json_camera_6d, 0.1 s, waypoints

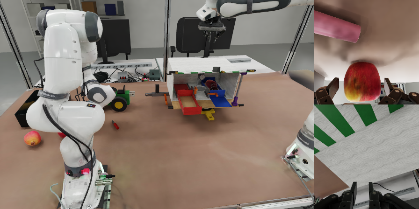R 318 -378 1063, 18 49 85, -93 -19 31, 22. L -522 146 1052, -74 67 -4, 47 48 -74, 83. Camera 723, 1 -85 -53
{"right": {"position": [0.318, -0.378, 1.063], "rotation": [-0.312, 0.849, -0.426, -0.932, -0.186, 0.311], "gripper": 0.022}, "left": {"position": [-0.522, 0.146, 1.052], "rotation": [0.473, 0.567, 0.674, 0.472, 0.483, -0.738], "gripper": 0.083}}

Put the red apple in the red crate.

{"right": {"position": [0.318, -0.378, 1.063], "rotation": [-0.312, 0.848, -0.429, -0.931, -0.184, 0.314], "gripper": 0.022}, "left": {"position": [-0.523, 0.146, 1.052], "rotation": [0.473, 0.566, 0.675, 0.472, 0.484, -0.737], "gripper": 0.043}}
